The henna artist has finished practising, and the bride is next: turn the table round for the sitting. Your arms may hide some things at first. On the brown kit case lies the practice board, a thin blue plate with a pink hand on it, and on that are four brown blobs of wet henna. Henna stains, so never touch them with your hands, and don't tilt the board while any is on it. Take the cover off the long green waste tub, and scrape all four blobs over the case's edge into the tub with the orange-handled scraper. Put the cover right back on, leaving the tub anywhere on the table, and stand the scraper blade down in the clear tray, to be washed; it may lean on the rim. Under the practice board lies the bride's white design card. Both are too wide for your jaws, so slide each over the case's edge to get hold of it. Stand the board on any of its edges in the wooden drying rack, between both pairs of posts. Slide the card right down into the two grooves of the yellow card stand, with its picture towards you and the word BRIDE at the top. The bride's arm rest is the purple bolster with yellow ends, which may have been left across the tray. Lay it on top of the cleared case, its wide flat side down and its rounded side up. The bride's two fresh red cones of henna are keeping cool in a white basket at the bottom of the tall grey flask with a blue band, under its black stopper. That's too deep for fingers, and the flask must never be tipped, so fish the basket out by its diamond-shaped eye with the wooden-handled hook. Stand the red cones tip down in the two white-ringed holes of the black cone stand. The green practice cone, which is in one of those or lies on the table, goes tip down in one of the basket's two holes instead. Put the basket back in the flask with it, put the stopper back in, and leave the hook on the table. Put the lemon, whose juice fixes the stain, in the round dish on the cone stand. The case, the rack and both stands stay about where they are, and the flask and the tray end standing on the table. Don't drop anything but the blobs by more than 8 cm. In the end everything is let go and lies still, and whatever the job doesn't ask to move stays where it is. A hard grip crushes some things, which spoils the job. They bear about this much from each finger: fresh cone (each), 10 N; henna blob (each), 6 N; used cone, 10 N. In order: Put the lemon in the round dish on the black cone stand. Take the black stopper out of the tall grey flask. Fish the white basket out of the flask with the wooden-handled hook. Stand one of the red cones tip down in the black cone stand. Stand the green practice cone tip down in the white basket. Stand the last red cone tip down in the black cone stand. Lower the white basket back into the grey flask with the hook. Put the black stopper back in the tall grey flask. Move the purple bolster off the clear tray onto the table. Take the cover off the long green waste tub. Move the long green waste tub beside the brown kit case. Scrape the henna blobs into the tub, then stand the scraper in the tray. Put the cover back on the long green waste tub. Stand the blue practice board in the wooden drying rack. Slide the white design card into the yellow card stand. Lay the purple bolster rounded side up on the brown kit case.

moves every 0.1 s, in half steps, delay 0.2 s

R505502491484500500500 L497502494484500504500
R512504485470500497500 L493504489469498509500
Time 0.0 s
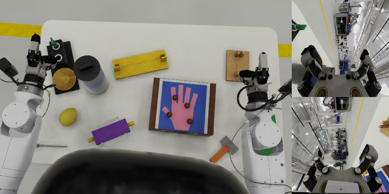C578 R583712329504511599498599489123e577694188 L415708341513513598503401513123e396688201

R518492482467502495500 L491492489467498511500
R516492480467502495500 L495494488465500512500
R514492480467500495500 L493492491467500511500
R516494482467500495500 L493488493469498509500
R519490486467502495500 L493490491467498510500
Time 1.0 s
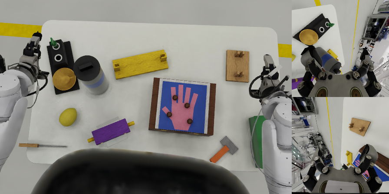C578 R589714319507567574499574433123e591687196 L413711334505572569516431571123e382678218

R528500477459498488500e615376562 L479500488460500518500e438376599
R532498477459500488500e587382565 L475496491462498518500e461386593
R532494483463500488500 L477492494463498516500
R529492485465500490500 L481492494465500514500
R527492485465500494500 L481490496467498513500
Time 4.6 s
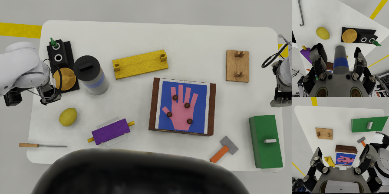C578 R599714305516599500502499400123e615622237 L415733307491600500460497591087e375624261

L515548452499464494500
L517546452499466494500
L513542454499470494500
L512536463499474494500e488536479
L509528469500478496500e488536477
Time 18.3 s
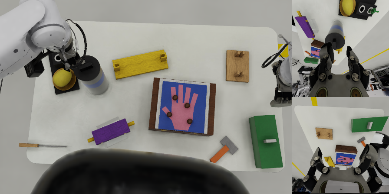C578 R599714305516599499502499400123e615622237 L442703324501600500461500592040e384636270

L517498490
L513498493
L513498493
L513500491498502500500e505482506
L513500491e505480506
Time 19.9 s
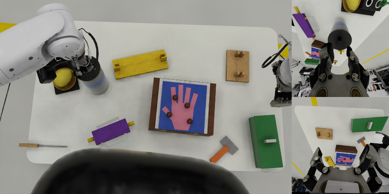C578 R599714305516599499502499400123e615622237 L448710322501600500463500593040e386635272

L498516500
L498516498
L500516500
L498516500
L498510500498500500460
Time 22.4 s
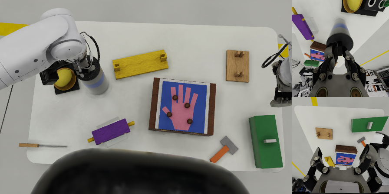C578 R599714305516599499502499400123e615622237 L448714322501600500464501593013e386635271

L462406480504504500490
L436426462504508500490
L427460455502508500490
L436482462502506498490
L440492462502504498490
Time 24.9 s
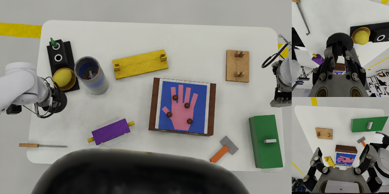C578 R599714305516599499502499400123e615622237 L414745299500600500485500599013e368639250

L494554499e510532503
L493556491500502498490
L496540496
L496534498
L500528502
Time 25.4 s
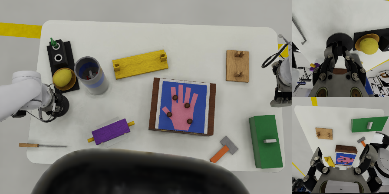C578 R599714305516599499502499400123e615622237 L412757297501600500488500599013e370645251

L500524502
L500520502
L498518502
L500516502
L500510502
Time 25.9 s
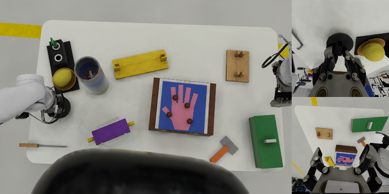C578 R599714305516599499502499400123e615622237 L412763297501600500488500599013e372648253

L500508502
L500512502
L500510502
L500504502500500500522
L500502502500500500522
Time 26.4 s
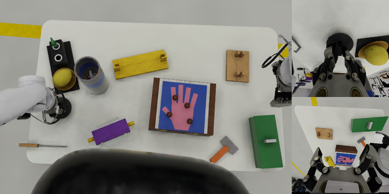C578 R599714305516599499502499400123e615622237 L412766297501600500488500599013e373649253

L500502502500500500517
hold
hold
hold
hold
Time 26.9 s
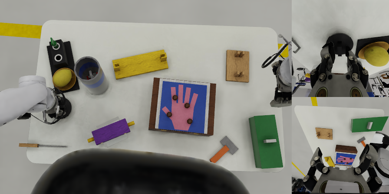C578 R599714305516599499502499400123e615622237 L412766297500600500488500599033e372648252

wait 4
L496458496
L491418491500502498500
L474436479503504492500
L460476460503504486500
L448498441499504486500
L447502439499504488500
L448502441499504488500
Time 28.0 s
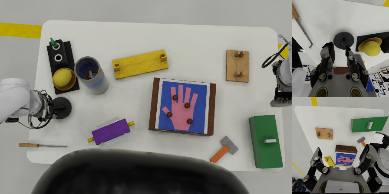C578 R599714305516599499502499400123e615622237 L405756290509600500492501600033e365640243

L449504439499506486500
L463504458499502492500
L459504458499502494500
L457502454501504488500
L444506444499502488500
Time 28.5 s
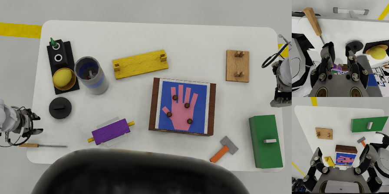C578 R599714305516599499502499400123e615622237 L396756278521598500498501600033e361634232

L458504460499502492500
L466504467499502494500
L473502471501502494500
L471504469500502496500
L475502476500500496500
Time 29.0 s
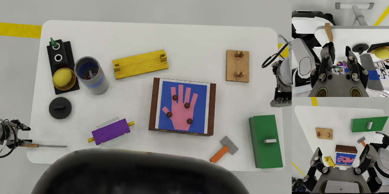C578 R599714305516599499502499400123e615622237 L387757268529596499501501600033e359631226

L480502482500500496500
L482502484
L485502488500500498500
L487500487
L487500487500500498500
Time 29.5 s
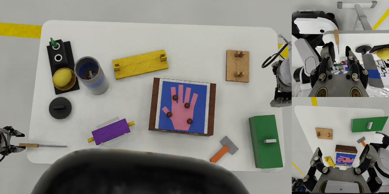C578 R599714305516599499502499400123e615622237 L383758264533594498503501600033e359630225

L489500487500502498500
L489502491
L494502497
hold
hold
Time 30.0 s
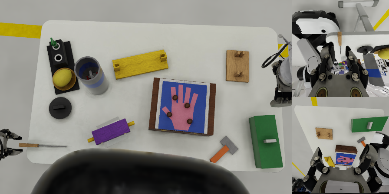C578 R599714305516599499502499400123e615622237 L381758262534594498504501600033e359630224

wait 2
L502512498
L504524500
L506530497
L504530500
L504528498
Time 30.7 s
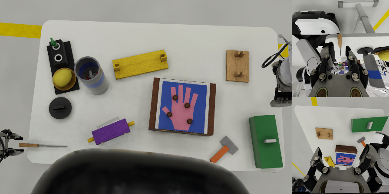C578 R599714305516599499502499400123e615622237 L381762262534594498503501600033e359632226

L504524498
L504520498
L502516500
L502514500
L502514500
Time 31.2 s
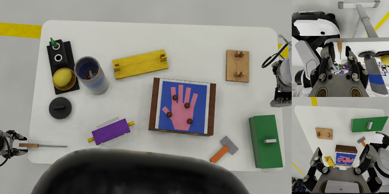C578 R599714305516599499502499400123e615622237 L382767262534594498503501600033e360636230

L504514498
L504512500
L502508500500500498467
L500504500500500498467
L500502498500500500480
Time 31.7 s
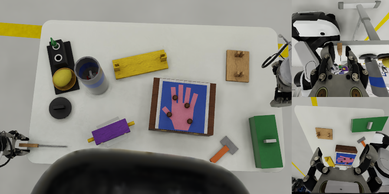C578 R599714305516599499502499400123e615622237 L383770262534594498504501600021e361638232

L500500498500500502487
L500500498500500502487
L500500498500500500487
hold
hold
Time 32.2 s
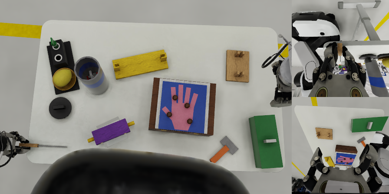C578 R599714305516599499502499400123e615622237 L383770261534594498503501600014e361637231

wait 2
L501456514500504502490
L501414526502510504490
L502396542509522507490
L504400536509530509490
L506400534511534509490
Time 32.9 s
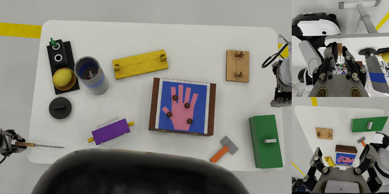C578 R599714305516599499502499400123e615622237 L382757263530595495513501599014e359631225

L505400532511534511490
L505400532509534511490
L507402531509536511490
L505402532511534511490
L505402530509534511490e506462477
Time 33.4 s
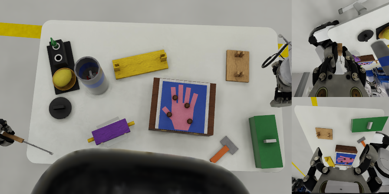C578 R599714305516599499502499400123e615622237 L382733269517598493544499590014e358621214

L505404528509536511490e506460485
L504410522509536511490
L508416521509534511490
L511420525511534511490
L517426526513534509490
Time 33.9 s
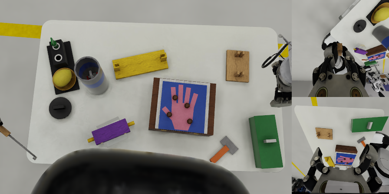C578 R599714305516599499502499400123e615622237 L383709276506600497571498571014e360613209

L519432526515534508490e509464491
L523440528517534508490e509464493
L523446524515534508490
L529452525517534506490
L531456529519532504490
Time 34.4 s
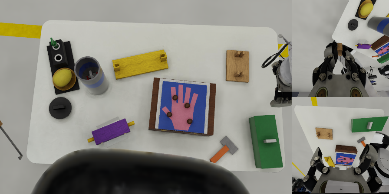C578 R599714305516599499502499400123e615622237 L388693283499600510589496545014e362606206

L533456529521532504490
L533456529521532504490
L535458530521532504490
L535460530521534504490
L537462530520534502490
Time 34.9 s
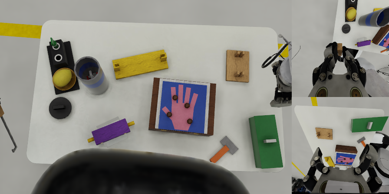C578 R599714305516599499502499400123e615622237 L396682290501596527599495515014e362605203

L537464530520532500490
L539466530520530498490e502494496
L542470532520530498490e502496500
L543478530520530496490
L547480529519532494490
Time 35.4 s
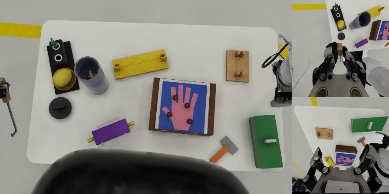C578 R599714305516599499502499400123e615622237 L406673298512590542599494484014e362605203

L549484529519530494490
L552486533521530492490
L554490533519530488490
L554492533519528488490
L556496534519528486490
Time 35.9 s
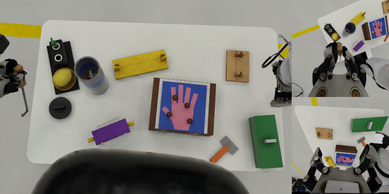C578 R599714305516599499502499400123e615622237 L419670306532580551589493455014e361608206

L560500532516530484490
L558504532516528484490
L560504534516528484490
L560506532516530482490
L562504534516530482490
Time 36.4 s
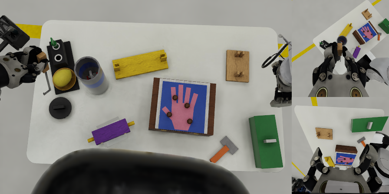C578 R599714305516599499502499400123e615622237 L434669314556565552572493431014e359616215

L560506534516528484490
L558502532516526484490
L536504520509516489490
L528504517507512491490
L530504517509514491490
